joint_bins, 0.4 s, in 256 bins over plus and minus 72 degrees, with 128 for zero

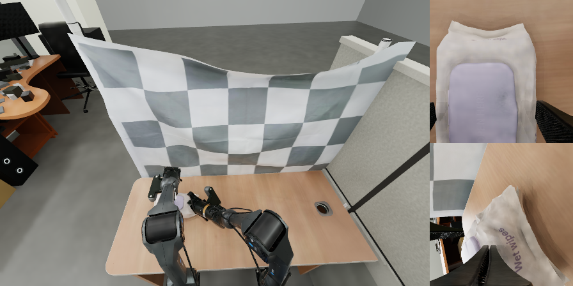R joints 43 104 -41 -15 -24 102, 303 159 72, 55 64 -53, -35 -40 -85, 0. L joints 6 100 -68 16 63 -87, 315 256 80, -1 23 -97, 100 -3 -2, 99. Camera -83 31 857, 71 0 -71, -3 -100 -3

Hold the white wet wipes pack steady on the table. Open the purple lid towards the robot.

128 128 128 128 128 128 0 128 127 129 128 128 128 254
